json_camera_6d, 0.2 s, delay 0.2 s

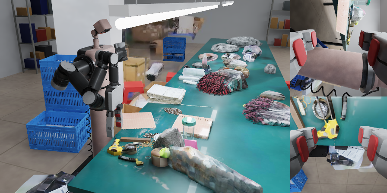R -171 194 1492, -2 93 36, -33 33 -89, 106. L -218 110 2150, 34 53 -78, 9 -84 -54, 106. Camera 859, 0 -94 -34
{"right": {"position": [-0.171, 0.194, 1.492], "rotation": [0.945, 0.134, -0.300, -0.328, 0.330, -0.885], "gripper": 0.106}, "left": {"position": [-0.218, 0.110, 2.150], "rotation": [0.936, -0.117, 0.332, 0.085, -0.840, -0.536], "gripper": 0.106}}

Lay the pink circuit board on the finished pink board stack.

{"right": {"position": [-0.170, 0.194, 1.493], "rotation": [0.944, 0.134, -0.300, -0.328, 0.330, -0.885], "gripper": 0.106}, "left": {"position": [-0.220, 0.123, 2.152], "rotation": [0.836, -0.186, 0.516, 0.124, -0.852, -0.508], "gripper": 0.050}}
